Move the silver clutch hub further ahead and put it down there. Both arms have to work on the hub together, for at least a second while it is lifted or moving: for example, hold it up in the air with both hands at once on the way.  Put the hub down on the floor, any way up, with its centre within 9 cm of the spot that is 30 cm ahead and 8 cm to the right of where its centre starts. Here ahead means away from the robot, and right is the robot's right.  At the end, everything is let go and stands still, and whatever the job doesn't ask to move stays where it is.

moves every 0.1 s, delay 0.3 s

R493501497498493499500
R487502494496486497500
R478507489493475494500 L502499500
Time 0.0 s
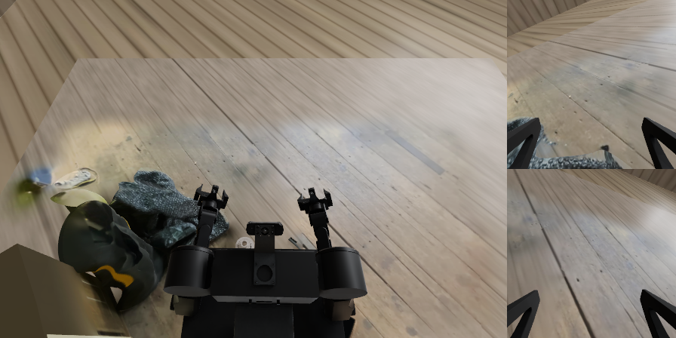C558 R562787399503539592595471510099e579780280 L447783403501533594594532487099e423779284

R471511484491467493500
R466516482491463491500
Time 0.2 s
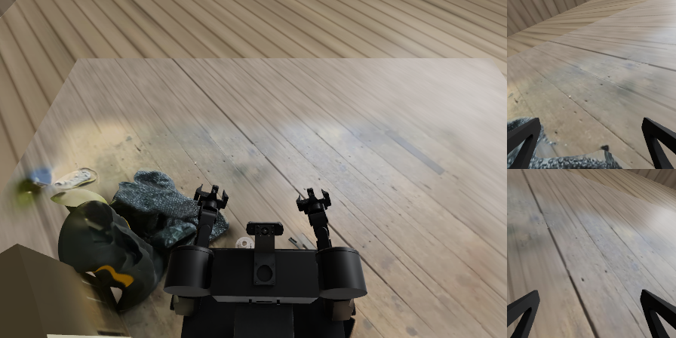C558 R558789398494542590594471520099e583779280 L447783403501533594594532487099e423779284

R464518485491463491500
R465526484490463492500
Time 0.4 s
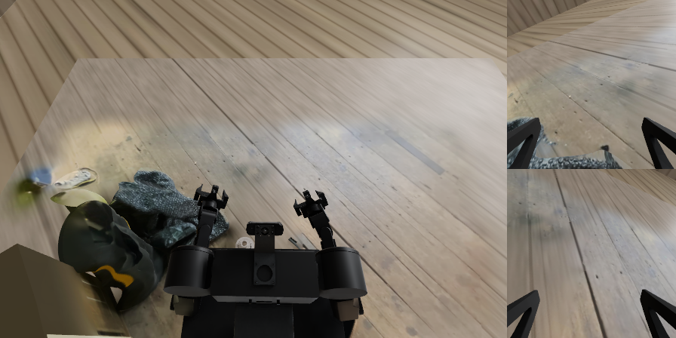C558 R550792393473550583585471544099e590775282 L447783403501533594594532487099e423779284

R466529484490464492500
R469532484489464491500
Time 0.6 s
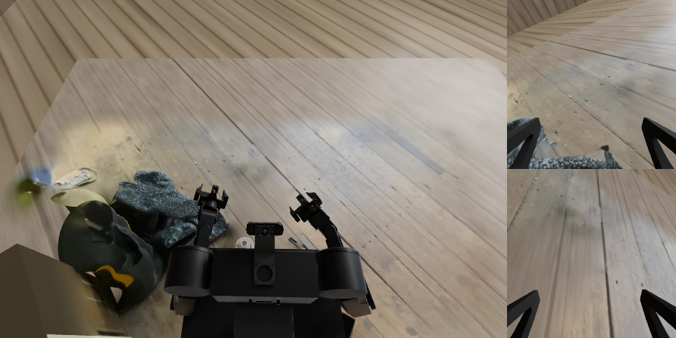C558 R541795389454556569567471568099e598772288 L447783403501533594594532487099e423779284

R467531485488464492500
R469532487489464491500
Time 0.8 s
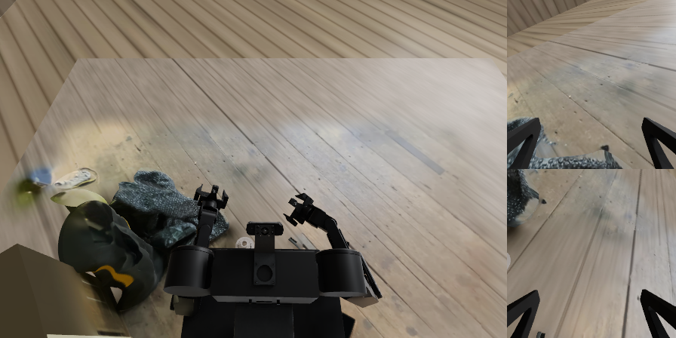C558 R534799385443560555550472582099e601769294 L447783403501533594594532487099e423779284

R468533487489465492500
R461533485489467493500
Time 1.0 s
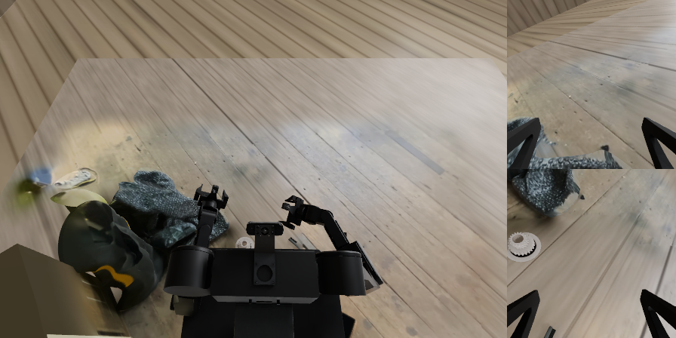C558 R524806379432568527517479596099e603766309 L447783403501533594594532487099e423779284

R459533483489469493500
R462534483491476494493
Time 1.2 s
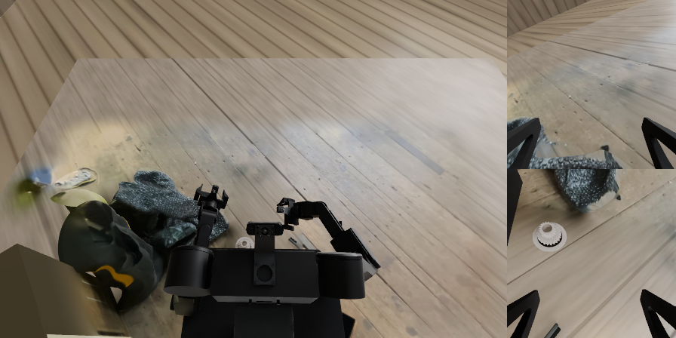C558 R518812376432573504490486598099e599763322 L447783403501533594594532487099e423779284

R464534485494483495493
R467534483496491496494
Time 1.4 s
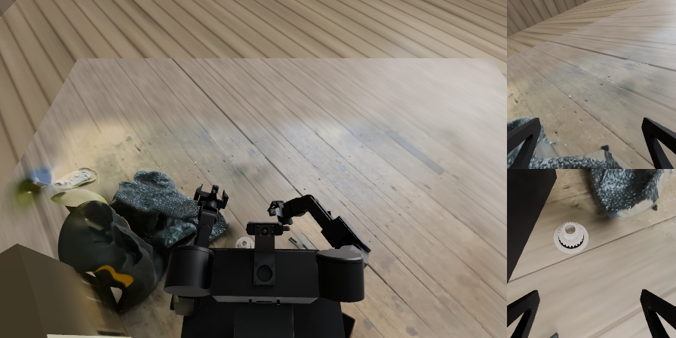C558 R509818372436575483466493594099e591761334 L447783403501533594594532487099e423779284

R469533483498497497500e466504510
R474529486e474506503
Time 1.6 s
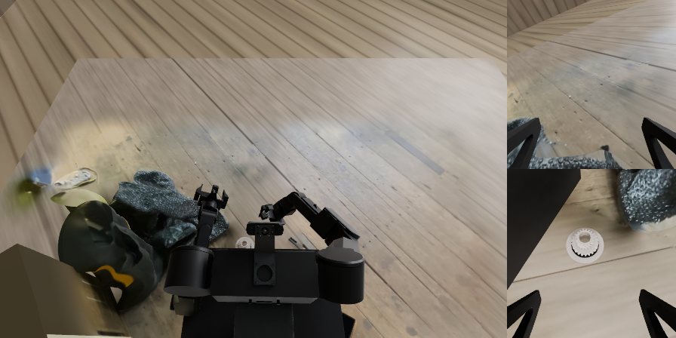C558 R501824369441576471454498589092e582760342 L447783403501533594594532487099e423779284

R482528485
R488520492
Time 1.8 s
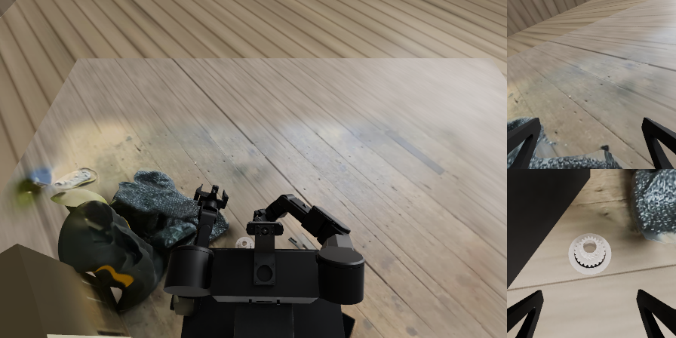C558 R496829367443576470452499588091e576760344 L447783403501533594594532487099e423779284

R492514491
R498510493
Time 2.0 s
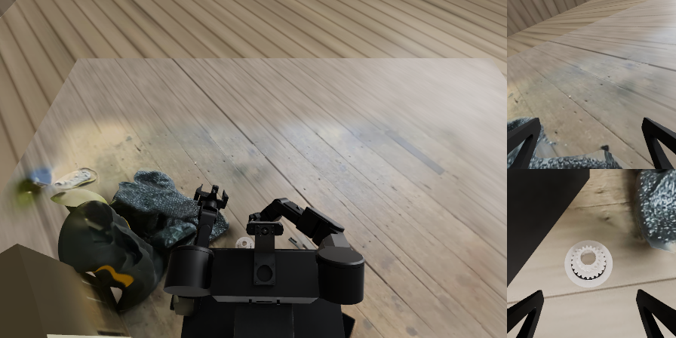C558 R490834365443577470451498587091e570761345 L447783403501533594594532487099e423779284

R500507494
R500505495
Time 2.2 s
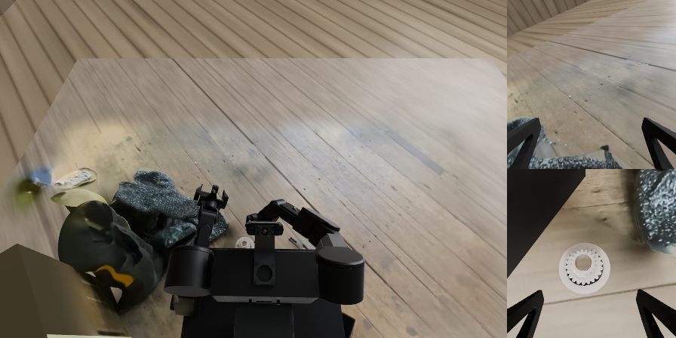C558 R488836364444577470451499587091e568761346 L447783403501533594594532487099e423779284

R500504495
R499503495
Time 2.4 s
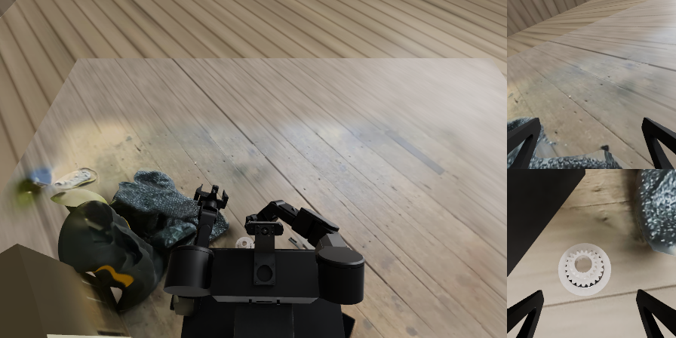C558 R488837364444577470451499587091e567761346 L447783403501533594594532487099e423779284

R499503495
R499503496
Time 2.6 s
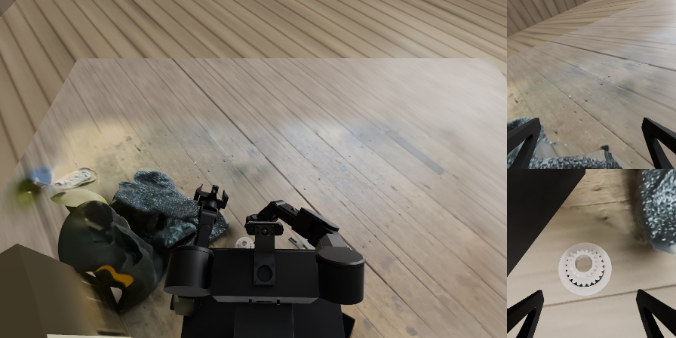C558 R488837364444577469452499587091e567761345 L447783403501533594594532487099e423779284

R500502498
hold
hold
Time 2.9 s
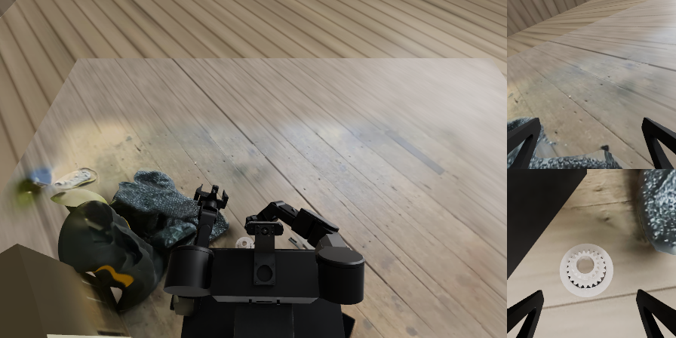C558 R488838363444577469452500587091e567762345 L447783403501533594594532487099e423779284

hold
R497507496500500500493
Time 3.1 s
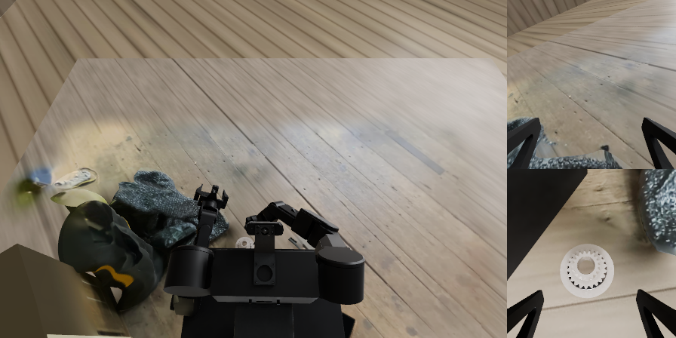C558 R488838363444577469452500587091e567762345 L447783403501533594594532487099e423779284

R494513493500500500493
R489521488499500500490
R485524487499500500494
R485525487499500499493
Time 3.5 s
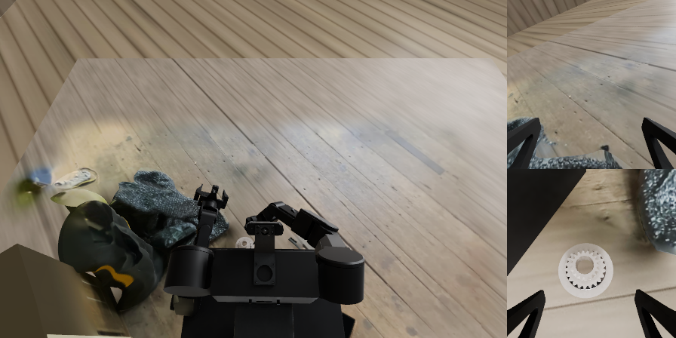C558 R487840362444577470452499588084e565762345 L447783403501533594594532487099e423779284

R486524488
R491519491
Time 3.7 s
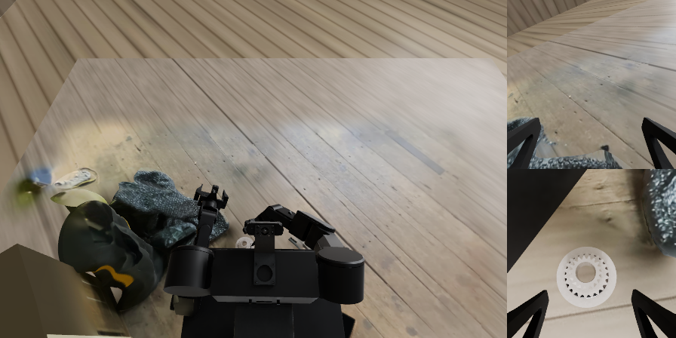C558 R484843361443576470452499588079e563763344 L447783403501533594594532487099e423779284

R496514494
R500507498
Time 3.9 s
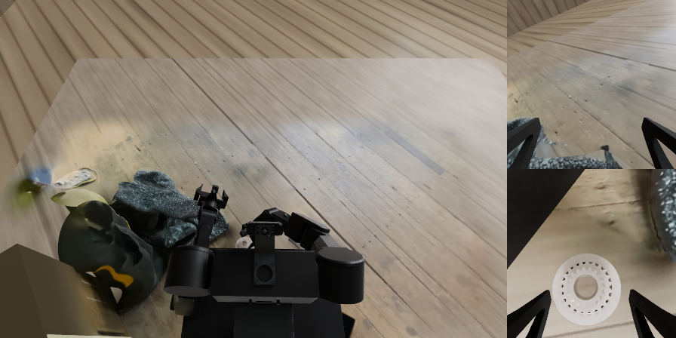C558 R480849358443576470452499588075e557764344 L447783403501533594594532487099e423779284

R501503500
hold
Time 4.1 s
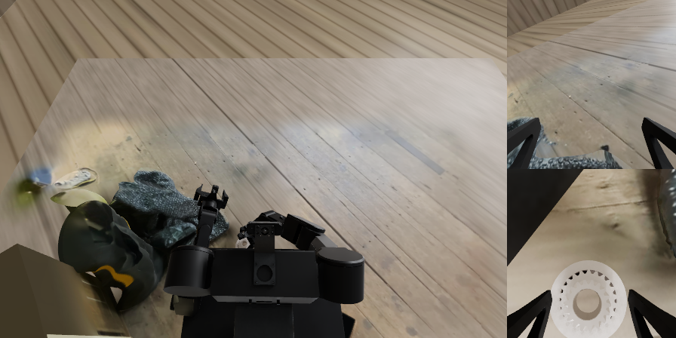C558 R478851357443576469452499588075e554764344 L447783403501533594594532487099e423779284

hold
hold
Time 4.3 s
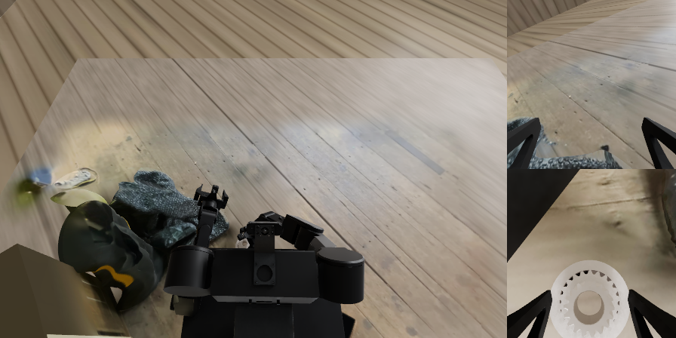C558 R479852356444577469452500588075e553764344 L447783403501533594594532487099e423779284

hold
R499500501500500500460
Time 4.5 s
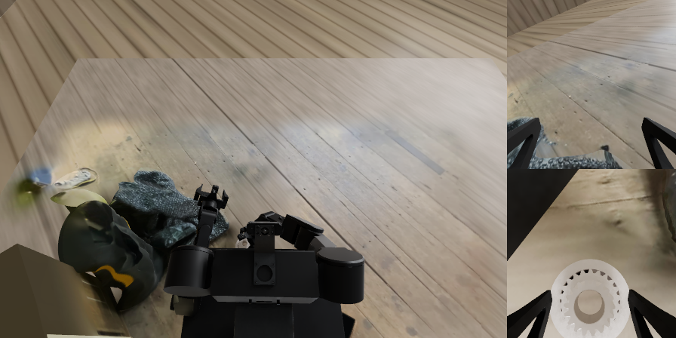C558 R479853356444577469452500588075e553764344 L447783403501533594594532487099e423779284

R500500501500500500460
R500500501500500500460
R500499501500500500460
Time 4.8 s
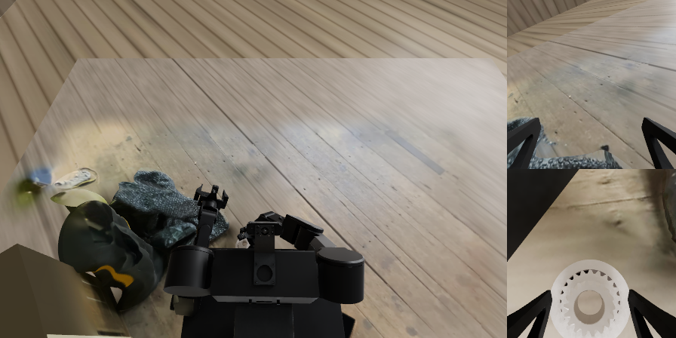C558 R479853356444577469452500588068e553764344 L447783403501533594594532487099e423779284

R500499501500500500460
R500499501500500500460
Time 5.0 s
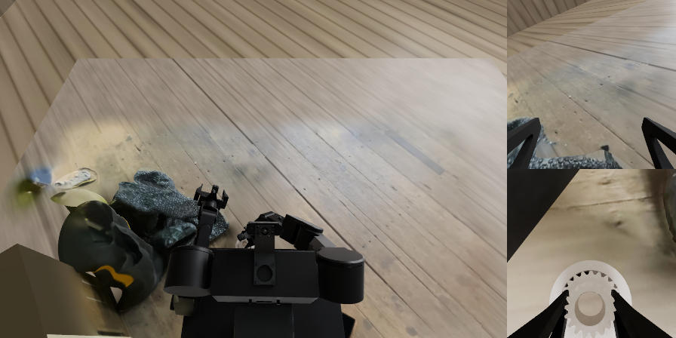C558 R479853356444577469452500588041e552764344 L447783403501533594594532487099e423779284

R500495503 L502497504504506504494
R500490504 L503495508508512508494
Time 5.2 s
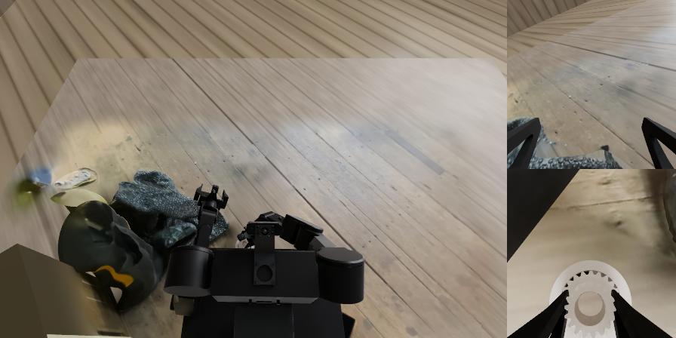C558 R479853356444577469452500588041e552764344 L447783403501533594594532487099e423779284

R503480510500502501490 L509504508512522516490
R501469515500504503490 L514511509517528522494
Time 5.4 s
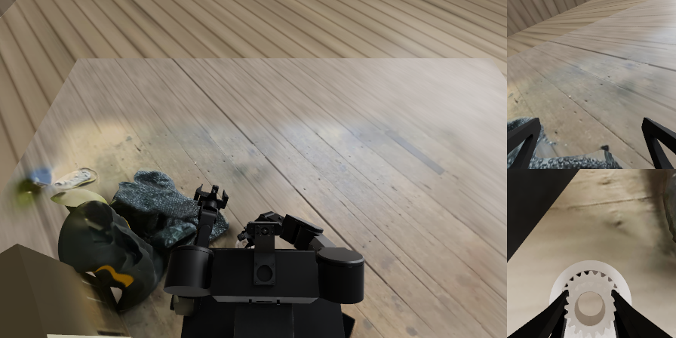C558 R479853356444577469452500588041e552764344 L448782403503532595594532487098e423779284

R503458525501508506490 L519520505517531524490
R502452529501511508490 L520524501517531523494
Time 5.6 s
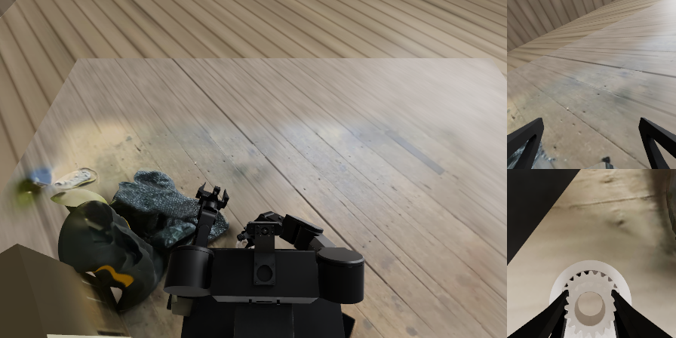C558 R479851355446578468452503588041e554764344 L451780404516521597587543476091e416777286

R502449533502514510490 L519526497517531523490
R505450533502516510490 L517527497517530523494
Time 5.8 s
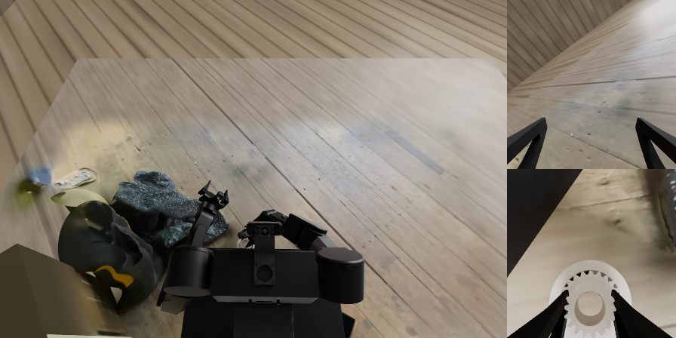C558 R481846359445578470456503590041e559765343 L456782405536509593572561466084e409773289

R509453532501517510490 L516527497518530523490
R511454534501518510490 L515526498518530523494
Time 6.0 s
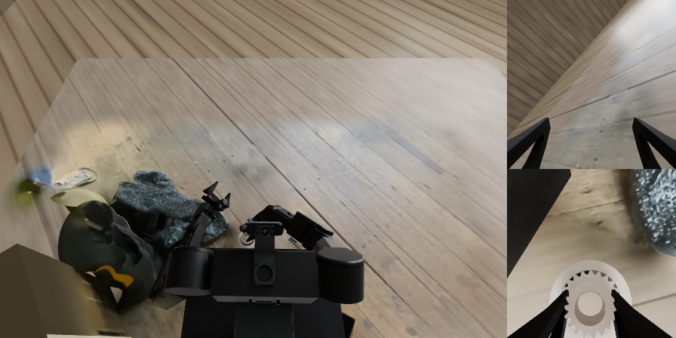C558 R482837366439576477466501594041e565765341 L462786403556503583552576462078e403770294

R513454538502518510490 L514527497518530523491
R514453540503518510490 L512526497519530523494
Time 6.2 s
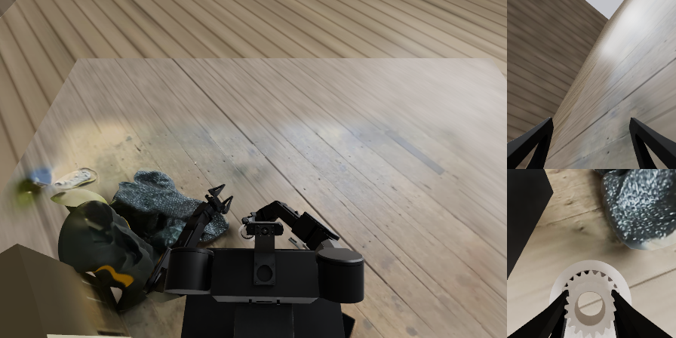C558 R484832369434573482474501597041e569766338 L466789402569501572536586464073e401768299

R516454540503518509490 L512527497517528522490
R517455539502518509490 L512526497516526521493
